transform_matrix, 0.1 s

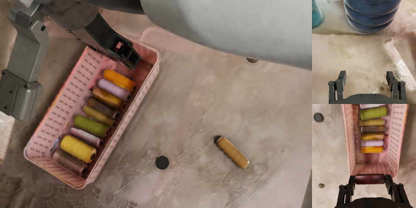R 359 42 113, 0 -1 -100, 32 95 -1, 55. L 257 438 240, 74 -30 -60, -36 -93 1, 72. Camera 187 -178 692, 18 24 -95, 20 -96 -20
right matrix: -0.949 0.315 0.002 0.359 0.315 0.949 -0.008 0.042 -0.004 -0.007 -1.000 0.113; gripper: 0.055
left matrix: 0.562 -0.362 0.744 0.257 -0.205 -0.932 -0.298 0.438 0.801 0.015 -0.599 0.240; gripper: 0.072

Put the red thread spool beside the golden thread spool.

right matrix: -0.948 0.319 -0.002 0.363 0.319 0.948 -0.006 0.051 0.000 -0.006 -1.000 0.100; gripper: 0.048
